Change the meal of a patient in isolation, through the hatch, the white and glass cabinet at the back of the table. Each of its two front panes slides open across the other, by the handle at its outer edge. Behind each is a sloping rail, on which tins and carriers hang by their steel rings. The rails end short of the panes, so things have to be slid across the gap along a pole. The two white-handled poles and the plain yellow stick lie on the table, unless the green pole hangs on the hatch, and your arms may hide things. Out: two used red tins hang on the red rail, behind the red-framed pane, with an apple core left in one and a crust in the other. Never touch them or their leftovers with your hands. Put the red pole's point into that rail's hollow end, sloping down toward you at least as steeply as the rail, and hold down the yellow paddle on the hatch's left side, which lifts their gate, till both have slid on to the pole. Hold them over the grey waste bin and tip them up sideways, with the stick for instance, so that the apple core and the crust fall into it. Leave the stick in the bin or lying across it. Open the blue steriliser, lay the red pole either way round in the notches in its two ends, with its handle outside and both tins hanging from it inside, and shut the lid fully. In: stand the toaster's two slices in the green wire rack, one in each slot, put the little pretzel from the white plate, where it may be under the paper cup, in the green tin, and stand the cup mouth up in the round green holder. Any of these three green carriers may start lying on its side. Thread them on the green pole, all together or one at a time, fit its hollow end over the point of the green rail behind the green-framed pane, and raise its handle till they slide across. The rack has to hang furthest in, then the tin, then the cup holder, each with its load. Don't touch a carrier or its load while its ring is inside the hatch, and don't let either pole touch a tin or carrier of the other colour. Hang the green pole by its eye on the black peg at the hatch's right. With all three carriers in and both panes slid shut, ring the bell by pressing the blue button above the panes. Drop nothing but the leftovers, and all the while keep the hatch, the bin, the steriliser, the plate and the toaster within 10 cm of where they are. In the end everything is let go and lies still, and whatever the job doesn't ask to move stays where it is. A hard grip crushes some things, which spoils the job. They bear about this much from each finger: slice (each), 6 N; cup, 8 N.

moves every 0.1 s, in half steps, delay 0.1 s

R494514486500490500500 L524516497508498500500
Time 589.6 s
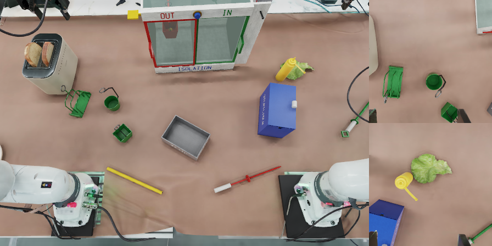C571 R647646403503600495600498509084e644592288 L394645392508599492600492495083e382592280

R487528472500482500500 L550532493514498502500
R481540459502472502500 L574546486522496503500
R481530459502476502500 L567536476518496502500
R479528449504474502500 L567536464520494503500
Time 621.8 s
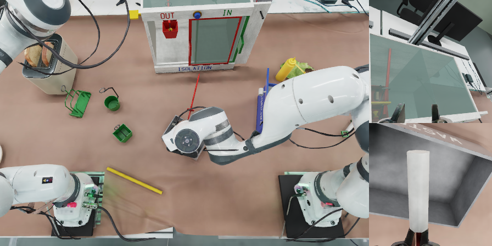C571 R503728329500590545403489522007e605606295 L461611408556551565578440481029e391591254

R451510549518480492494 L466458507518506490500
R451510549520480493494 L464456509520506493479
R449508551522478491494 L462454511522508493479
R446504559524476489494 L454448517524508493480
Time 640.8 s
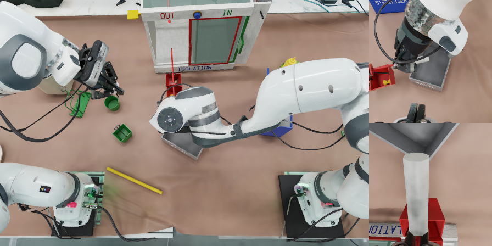C571 R489710349497583555400500494007e602609298 L449662331550586494480505402000e378600222

R496506500 L496486410504498518500
R496506500 L497486408506498518500
R496504500 L497490404506498518500
L499492392503498520500
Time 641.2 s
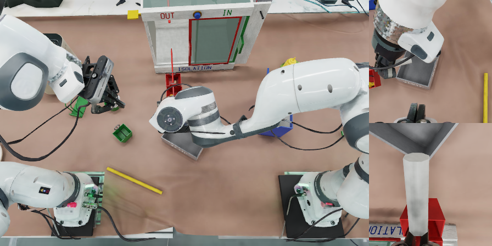C571 R489710350497583555400500495007e601609298 L451661320544589494477505403000e376606213

L494494412504496518500
L494496410506496518500
L493498406505498520500
L495500396505498522500
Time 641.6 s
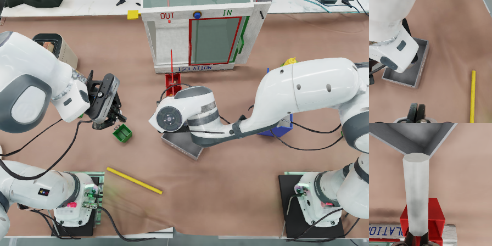C571 R489711350497584555400500495007e601609298 L453661307539592494475504403000e373611206

L492498416506496518500
L492504416508496518537
L492510412507496520537
L495516402507498522535
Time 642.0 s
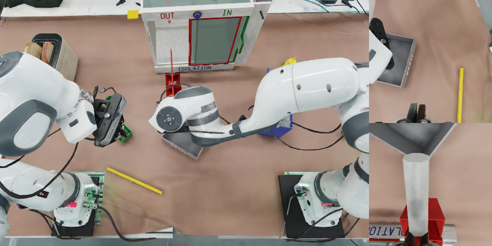C571 R489711350497584555400500494007e601609298 L455662296532595494472503404007e369617201

L492510420508496518523
L492520422508496518511
L492528420508496518500
L494540412507498522500
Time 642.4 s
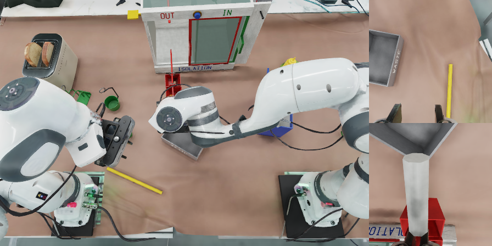C571 R488711349497584555400500494007e601609298 L457665285524597495469503405036e366621198

L494532428508496516500
L496540432508496516500
L496548434506496514500
L500562428506496516500
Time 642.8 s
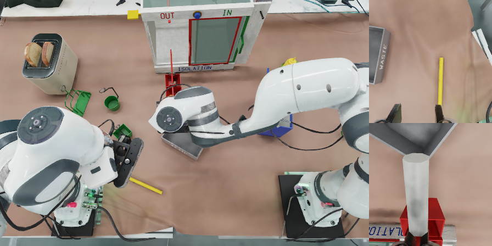C571 R488711349497584555400500494007e601609298 L458671276516599497466503406037e363624197

L500548440504496512500
L501556446504496510500
L501562452504496508500
L503576452506496508500
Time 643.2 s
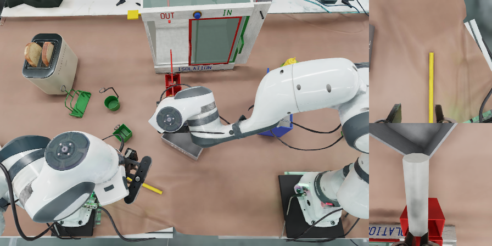C571 R488711349497584555400500494007e601609298 L458681268506600498463501407037e361626196

L503560462506494506500
L503564472506494506500
L505570478504494504500
L505584480504494506500
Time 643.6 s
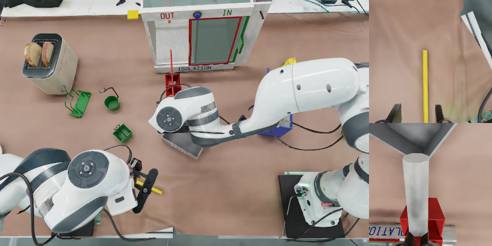C571 R488711349497584555400500494007e601609298 L459690264502600500462501408037e361628195

L504568482502494504500
L502572486500494504500
L506576488500494504500
L506588488498494506500
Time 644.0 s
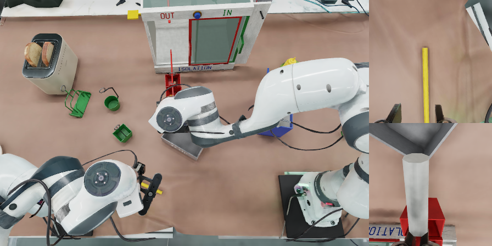C571 R488711349497584555400500494007e601609298 L459702263499600503461502408037e362629194

L504572488498494506500
L504574488496496506500
L508578490496494506500
L508586492496494506500e548480503
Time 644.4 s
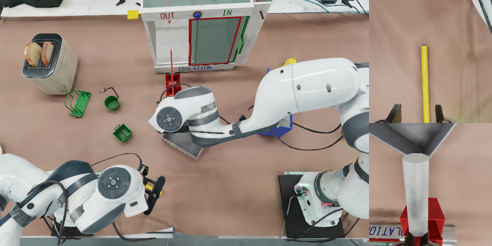C571 R489711350497584555400500494007e601609298 L459714263496600505460503408037e364627194

L508572494496494506500e548486499
L506564496496494504500
L508554498496496504500
L508548496
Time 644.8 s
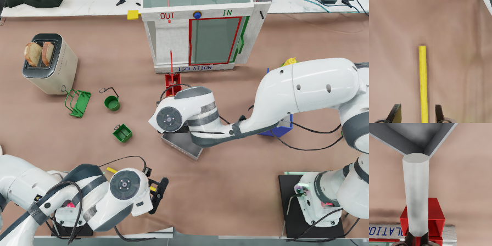C571 R488711349497584555400500494007e601609298 L459725264493600505461502408037e370625195

L508544496
L508538494
L506532494496498502500
L506526492
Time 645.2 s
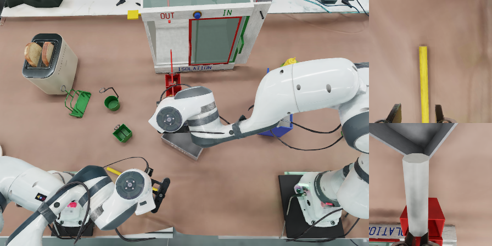C571 R489711350497584555400500494007e601609298 L459731264492600505461502408037e374624195

L506524492
L508524492
L508524492
L508520492
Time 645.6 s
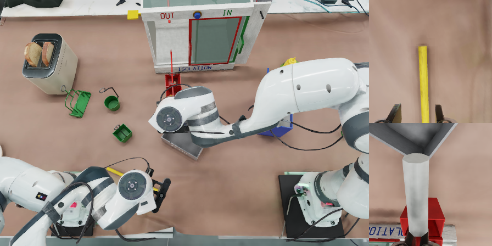C571 R489711350497584555400500494007e601609298 L459734264491599506460502408037e376624195

L508514492
L508508490494498500500
L508506490494498500500
L508504490
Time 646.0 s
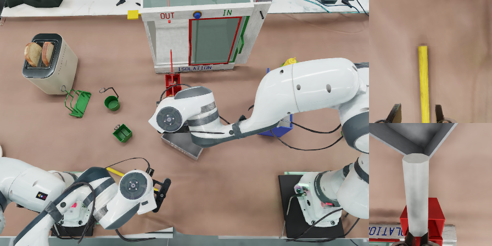C571 R489711350497584555400500494007e601609298 L459736265491599506460502408037e377623195

L508504490
L508504492
L508502492
L506500494
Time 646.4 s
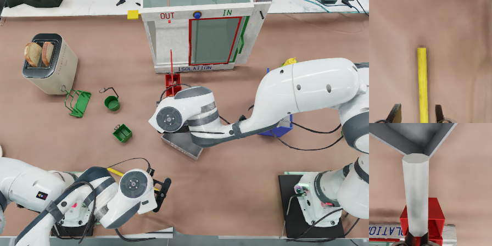C571 R489710350497583555400500494007e601609298 L460736264491600504461500408037e378623195

L502500494
L500500496
L496500498
L496500498
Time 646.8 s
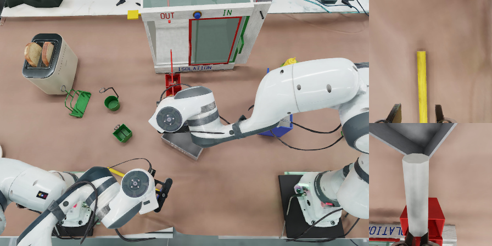C571 R489710350497583555400500494007e601609298 L461736263491600503461500408037e379623195

hold
hold
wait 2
R516480486500490492494 L514520496
R533458473502480484494 L528542489
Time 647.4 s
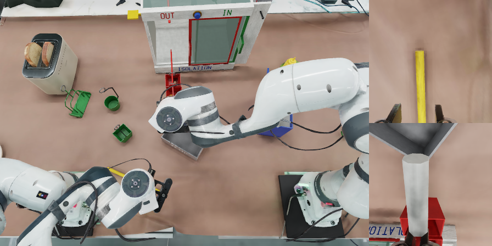C571 R489710350497583555400500494007e601609298 L460737263491600503461499408037e380623195

R537452469500478482494 L532546491
R551446455501474478494 L542558491
R563448448499470474494 L550564487500498500500
R555466458499476478494 L542550489
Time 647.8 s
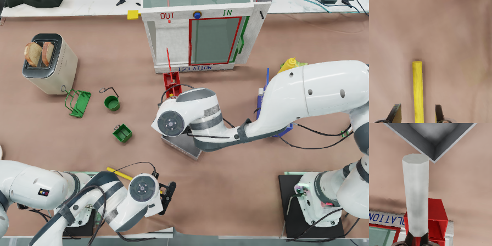C571 R492703346498582558402509484007e604605294 L464744261490599504461500408037e385625194

R561472458499474476494 L534548491
R563478454501470474494 L528546495
R569482448503464470494 L518548496
R574482444505462468494 L510548500
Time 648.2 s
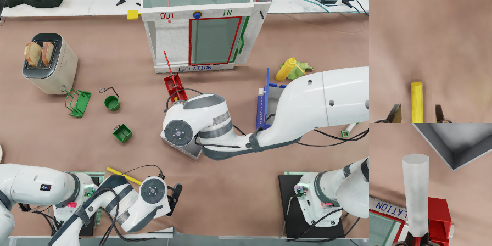C571 R497698341499580559406520472007e609600289 L468751259489599503462499407037e394626194

R576484440507462468494 L506534502
R576486440509462470494 L504522504
R576488442511462470494 L506512506
R574492444511460472494 L506510506
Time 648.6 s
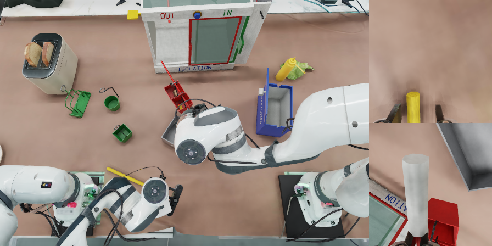C571 R508696332501576565419538456007e616595279 L469758259489599502462498407037e398628194

R572496444513460474494 L506506506
R570496446513460474494 L506504506
R570498446517458476494 L506502506
R566498446519458477494 L506502506
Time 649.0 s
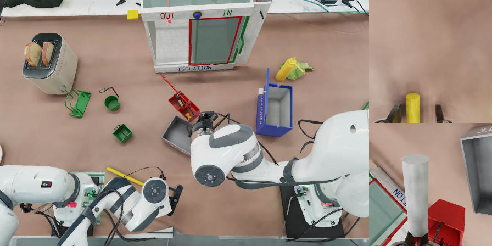C571 R516696326499572570433551447007e622591269 L469758259489599502462498407037e399628194

R564498446523458479494 L506502506
R562498446525456481494 L506502506
R557502448528454483494 L504502504502500498463
R557504448528454483494 L502502504502500498463
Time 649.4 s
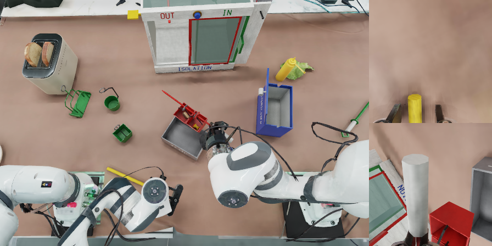C571 R527698317493565576452565441007e631590255 L469758259490599503462499407036e399628194

R557512448530454483494 L500500502502500498464
R555518448530452485494 L496498502502500500480
R543530449532454487494 L494498504502500500486e498492506
R535540451534456489494 L494500504502500500486e498492506
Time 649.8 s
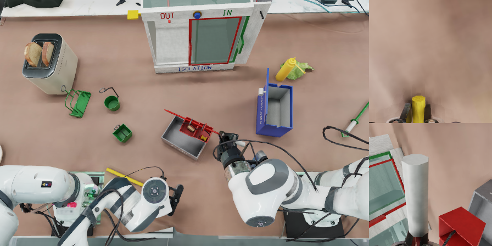C571 R536702309483555582472577443007e639591245 L470758259490600503462499408013e399628194

R497536468528468491494 L494478502502500500486
R464526483522480495494 L494462502
R440516498516488496494 L492450502
R440520498504494498494 L488454500
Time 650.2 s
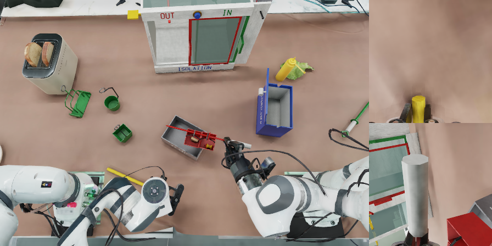C571 R540706306473542587484587453007e640592240 L471757259491600503462499408013e399628194

R436528494496498498494 L480456495
R438530492492498498494 L472460495500498506490
R440526490494498498494 L472462497502496508490
R444526490492498500494 L472464497502496508490
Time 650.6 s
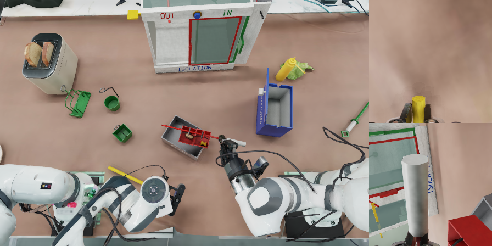C571 R535705307472536589486590459007e632591248 L473752260494600503460500408013e396626195

R448524489492498500494 L472468497502496508490
R452524489494498502494 L472468497502496506490
R454520489494498502494 L472470499502496506490
R454522489494498502494 L472470499502496506490
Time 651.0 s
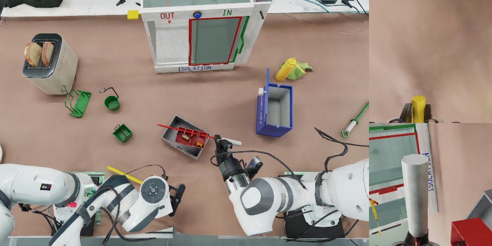C571 R531707308473535590488591461007e625591258 L473749259494600503460500408013e394625195

R460520487492498502494 L472474499502496508490
R464518487492498502494 L472480499502496508490
R470516485492498502494 L472484499502496508490
R472512487492496504494 L474484497502496506490
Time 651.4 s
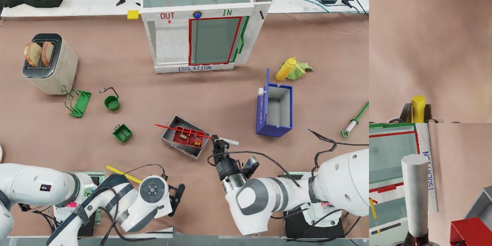C571 R529708308474535590488591461007e622591264 L473747260494600503460500408013e393624195

R474512487494496504494 L474486497502496506490
R476510487494496504494 L474486497502496506490
R480512489492498502494 L476488497502496506490
R486510494494500502494 L484492498
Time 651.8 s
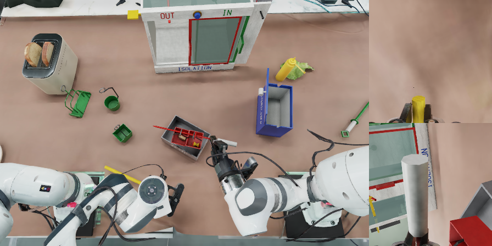C571 R527708308472535589488591460007e621592265 L471746260492600503461500408013e392624195

R492508498 L492496500
R496504498
hold
hold
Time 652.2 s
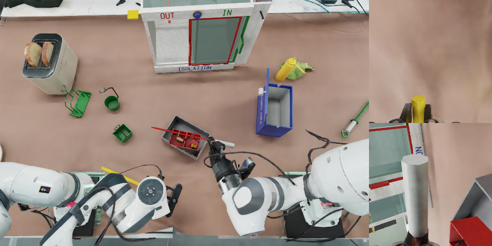C571 R525710307472538588487589457007e619592268 L469745259490599503462499407013e390623196

R502496500 L504500502
R504496500 L504500502
R504496500 L504500502
R504496500 L504500502
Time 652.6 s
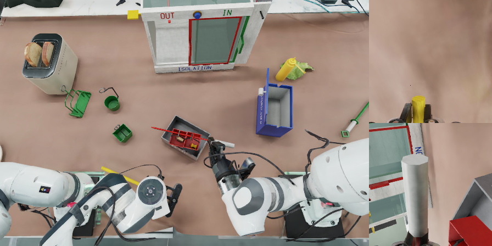C571 R525710307472538588487590457007e619592269 L469745259490599503462499407013e390622196

R504496500 L504500502
R504496500 L504500502
R504496500 L504500502
R504496500 L510484504498484498490
R504496500 L516466506496468496490
R504496500 L520452507492456494490
R502496500 L524444507492452494490
R502496500 L522444507492450494490
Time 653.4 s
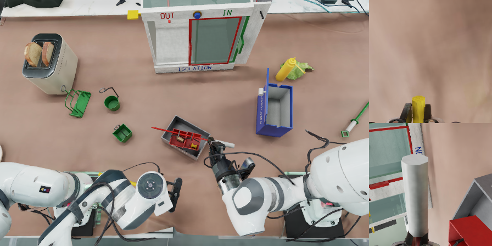C571 R525710307472538588487590457007e619592269 L470741260492600500478498403013e390621197

R502496500 L520446507492448496490
R502496500 L516448508494448496490
R502496500 L514450510494448498490
R500494500 L512450512494450498490e498502498
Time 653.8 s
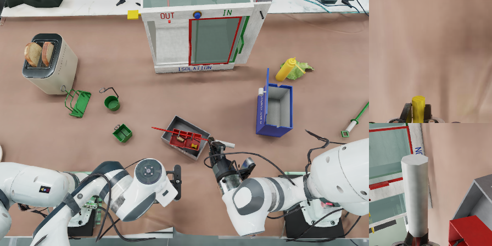C571 R525710307472538588487590458007e619592269 L473733262495600492506492400013e390619199

R500496500 L512452514494450500490e500504496
L510452516494450500490
L510454516494448502490
L507456520494448502490
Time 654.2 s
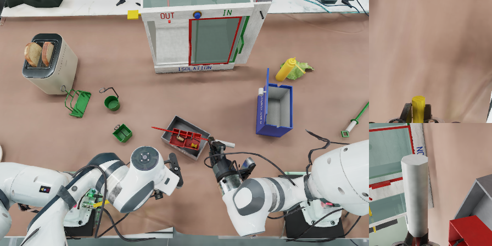C571 R525709307472537589487590458007e619592268 L474727264498599486532488406013e390618200

L505458522494448504490
L503460524494450506490
L501460526494450506490
L499462526496450506490
